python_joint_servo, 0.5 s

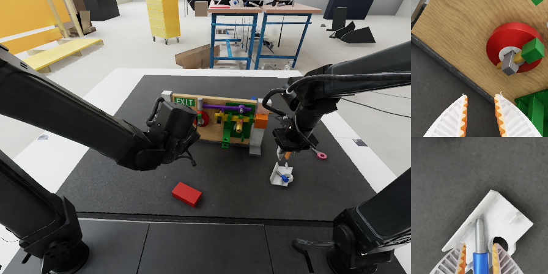R joints 14 87 53 -50 -1 0, 268 -234 86, 11 3 -99, 15 -99 -1, 19. L joints -49 87 31 24 -36 -64, 316 64 134, 89 -14 -44, 18 -76 62, 18. Camera -123 -2 487, 76 2 -65, 2 -100 0
right.servo_j([0.252, 1.522, 0.925, -0.870, -0.010, 0.009])
right.gripper.move(0.019)
left.servo_j([-0.848, 1.515, 0.541, 0.412, -0.637, -1.119])
left.gripper.move(0.018)

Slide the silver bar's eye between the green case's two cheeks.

right.servo_j([0.247, 1.541, 0.919, -0.914, -0.018, 0.016])
right.gripper.move(0.018)
left.servo_j([-0.592, 1.259, 0.465, -0.039, -0.360, -0.643])
